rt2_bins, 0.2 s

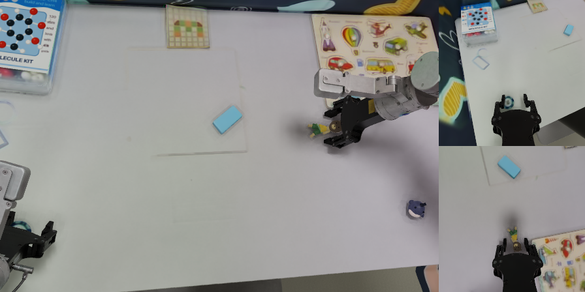R 435 -209 21, 5 29 -96, 99 -16 1, 51. L 257 340 47, 54 -18 -82, -29 -96 2, 54. Camera 133 195 821, 30 -20 -93, -7 -98 19

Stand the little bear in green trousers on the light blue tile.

0 128 131 130 191 118 125 65 121 139 128 130 129 131 58
